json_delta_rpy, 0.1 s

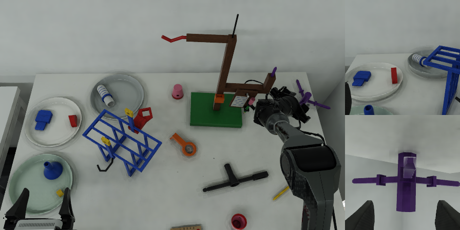R 522 -408 66, 50 -70 -51, 81 59 -2, 49. L 185 298 199, 100 1 -8, 1 -100 -2, 89. Camera -12 5 912, 50 0 -87, 0 -100 0

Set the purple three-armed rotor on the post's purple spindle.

{"right": {"position": {"x": -0.2, "y": -0.1, "z": 0.3}, "grip": 0.56}}
